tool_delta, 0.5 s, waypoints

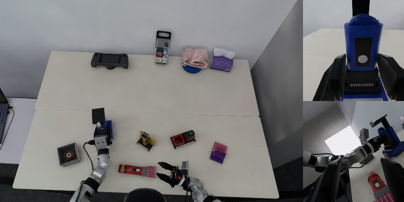R 49 971 197, -88 -34 34, 12 53 84, 53. L -215 1000 387, -14 1 99, 99 1 14, 40. Camera 1099, 1 88 47, 100 -1 0

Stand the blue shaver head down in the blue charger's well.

R500500500500500500501 L495500501500500500460
